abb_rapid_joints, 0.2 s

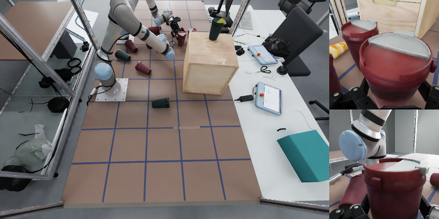R joints 108 -56 102 -70 -24 -157, 311 129 129, -64 76 -15, 77 64 -1, 78. L joints -69 -126 -122 -3 26 68, 633 213 93, 47 -78 -42, -86 -51 -1, 78. Camera 422 -1121 993, 2 48 -87, 100 -2 1
T_ROB_R: MoveAbsJ [108.4,-56.2,102.3,-69.8,-23.6,-156.8], vmax, fine, tool0;
T_ROB_R: g_MoveTo 78.4;
T_ROB_L: MoveAbsJ [-69.1,-126.4,-121.7,-2.7,26.4,68.4], vmax, fine, tool0;
T_ROB_L: g_MoveTo 78.4;

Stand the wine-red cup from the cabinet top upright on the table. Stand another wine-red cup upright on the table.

T_ROB_R: MoveAbsJ [112.6,-47.9,95.9,-62.5,-24.4,-165.4], vmax, fine, tool0;
T_ROB_R: g_MoveTo 37.7;
T_ROB_L: MoveAbsJ [-69.2,-126.2,-121.8,-2.9,26.4,68.4], vmax, fine, tool0;
T_ROB_L: g_MoveTo 38.3;
